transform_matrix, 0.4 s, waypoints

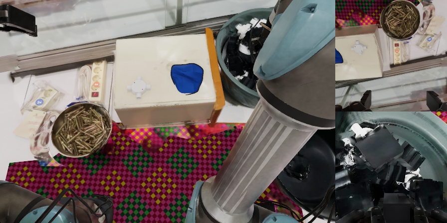R 619 -349 212, -1 0 -100, -7 100 0, 40. L 378 305 600, 46 1 -89, 0 100 1, 88. Camera 75 -11 949, 37 2 -93, 3 -100 -1
right matrix: -0.997 -0.075 -0.006 0.619 -0.075 0.997 0.004 -0.349 0.005 0.005 -1.000 0.212; gripper: 0.040
left matrix: -0.888 0.004 0.459 0.378 0.009 1.000 0.007 0.305 -0.459 0.011 -0.888 0.600; gripper: 0.088

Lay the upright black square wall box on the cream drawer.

right matrix: -0.997 -0.075 -0.002 0.620 -0.075 0.997 0.003 -0.328 0.002 0.003 -1.000 0.282; gripper: 0.000
